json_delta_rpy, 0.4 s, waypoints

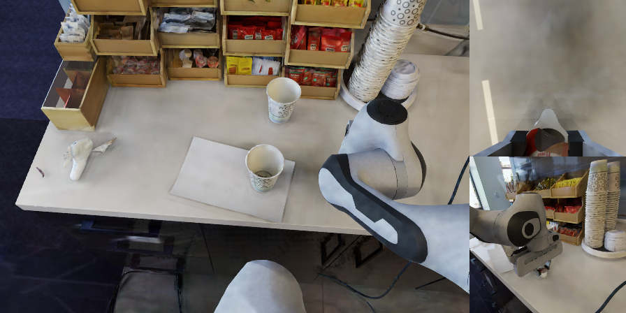R 389 -230 29, 0 -1 -100, 99 -14 0, 29. Camera -6 4 804, 49 5 -87, 9 -100 0

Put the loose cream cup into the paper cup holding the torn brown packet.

{"arm": {"position": {"x": -0.7, "y": -0.3, "z": 25.2}, "rotation": {"roll": 0.4, "pitch": 0.4, "yaw": 0.0}, "grip": 0.32}}
